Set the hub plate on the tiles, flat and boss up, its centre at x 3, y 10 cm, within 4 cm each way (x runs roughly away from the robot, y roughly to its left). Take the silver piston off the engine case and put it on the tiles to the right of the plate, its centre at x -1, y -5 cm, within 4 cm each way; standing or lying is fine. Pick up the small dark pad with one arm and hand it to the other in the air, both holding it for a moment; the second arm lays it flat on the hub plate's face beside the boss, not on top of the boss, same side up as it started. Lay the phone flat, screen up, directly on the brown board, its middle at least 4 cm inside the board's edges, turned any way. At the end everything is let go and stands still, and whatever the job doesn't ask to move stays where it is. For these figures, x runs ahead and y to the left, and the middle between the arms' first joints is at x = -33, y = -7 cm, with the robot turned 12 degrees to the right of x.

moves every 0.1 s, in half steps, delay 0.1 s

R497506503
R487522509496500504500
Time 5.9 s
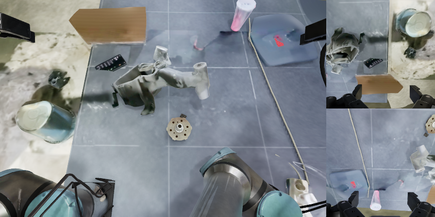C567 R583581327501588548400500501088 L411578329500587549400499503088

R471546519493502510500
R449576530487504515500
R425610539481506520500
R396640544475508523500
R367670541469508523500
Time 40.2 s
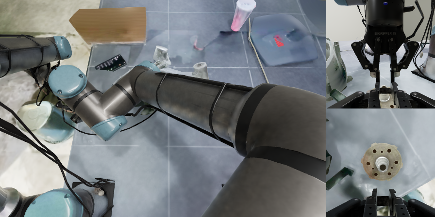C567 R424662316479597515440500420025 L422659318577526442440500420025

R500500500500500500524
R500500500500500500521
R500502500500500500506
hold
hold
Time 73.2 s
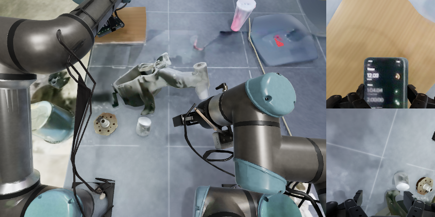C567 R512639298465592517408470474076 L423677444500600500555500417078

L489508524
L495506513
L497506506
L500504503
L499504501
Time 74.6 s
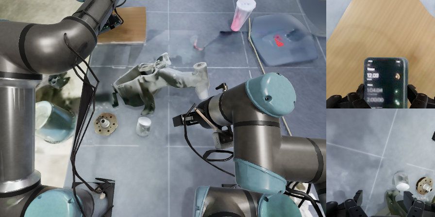C567 R512639298465592517408470474076 L421678449500600500555500417078

L501528499
L501530499
L501528499
L500526500
L500522500
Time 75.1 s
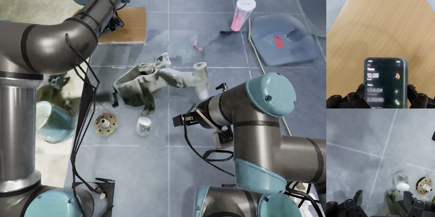C567 R512639298465592517408470474076 L421682449500600500555500417078

L500518500
L501514499
L501510499500500500514
L501506499500500500510
L501504499500500500510
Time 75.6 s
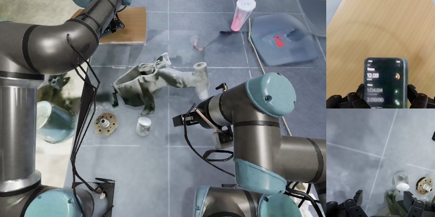C567 R512639298465592517408470474076 L421684449500600500555500417078

L500502500500500500510
L500502500500498500510
hold
hold
hold
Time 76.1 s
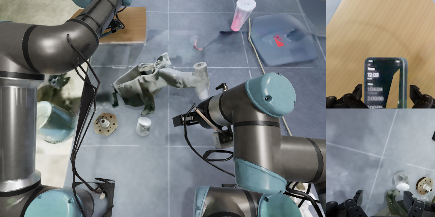C567 R512639298465592517408470474076 L421684449500600500555500417087

hold
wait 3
L500488500
L500476500
L500470500
L501458501
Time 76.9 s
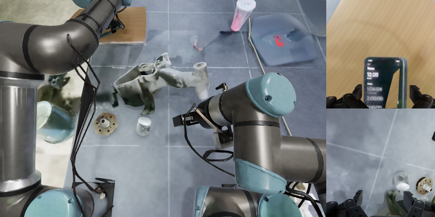C567 R512639298465592517408470474076 L421684448500600500556500417087

L500448503
L500450503
L501460501
L501470501
L501478501
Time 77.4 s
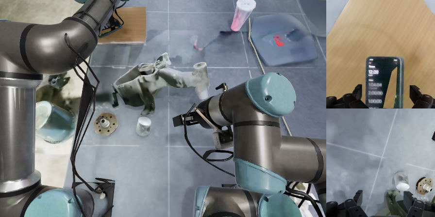C567 R512639298465592517408470474076 L421679448500600500556500417087

L500484503
L500488503
L500490503
L501492501
L501496501
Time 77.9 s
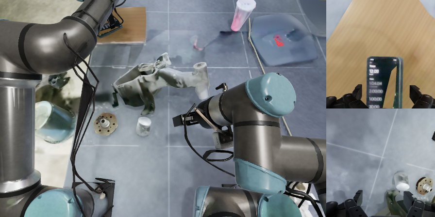C567 R512639298465592517408470474076 L421677448500600500556500417087

hold
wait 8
L502450487
L509354459
L511304441
L509322445
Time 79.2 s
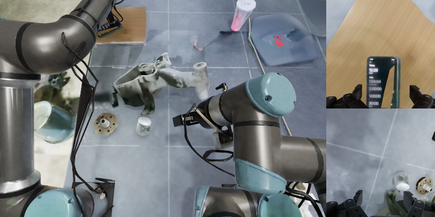C567 R512639298465592517408470474076 L422671447500600500556500417087

L506372459
L504426475
L501462486
L500480492
L500488494
